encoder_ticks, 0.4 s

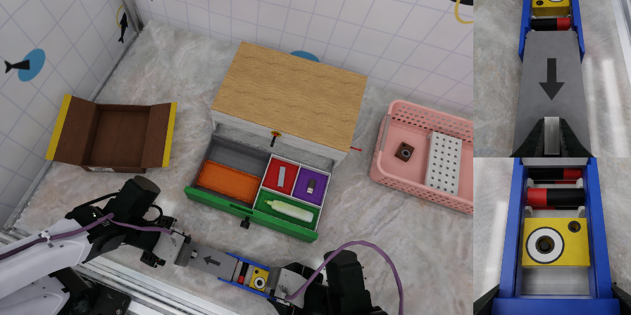R joints 32 84 25 -6 -38 -52, 170 -82 26, -3 70 -72, 100 4 0, 62. L joints -19 74 21 -15 47 62, 165 121 52, 2 -77 -63, -100 -1 -2, 9. Camera 144 0 753, 36 14 -92, 35 -94 0
2416,3006,2338,1980,1619,1453,62,1832,2886,2289,1873,2584,2752,9

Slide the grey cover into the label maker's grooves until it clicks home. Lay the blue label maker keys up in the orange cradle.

2416,3006,2338,1980,1619,1453,48,1787,2903,2284,1934,2559,2675,0
